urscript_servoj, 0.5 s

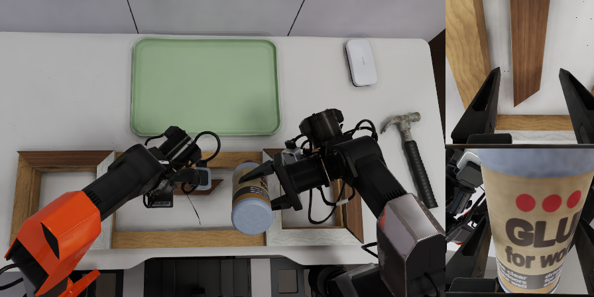R joints 19 102 -77 59 68 60, 206 -96 182, -28 88 -39, -74 -46 -50, 69. L joints -46 115 -93 62 0 44, 238 81 60, 0 -6 -100, -100 -1 0, 56. Camera 146 1 873, 21 -6 -98, -2 -100 6
servoj([0.3249, 1.7780, -1.3418, 1.0322, 1.1806, 1.0506]) # right
rq_move(69) # right
servoj([-0.8089, 2.0131, -1.6213, 1.0748, -0.0058, 0.7641]) # left
rq_move(105) # left

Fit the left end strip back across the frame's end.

servoj([0.3252, 1.7780, -1.3413, 1.0295, 1.1809, 1.0516]) # right
rq_move(128) # right
servoj([-0.8160, 2.0252, -1.5782, 1.0227, 0.0023, 0.7591]) # left
rq_move(102) # left
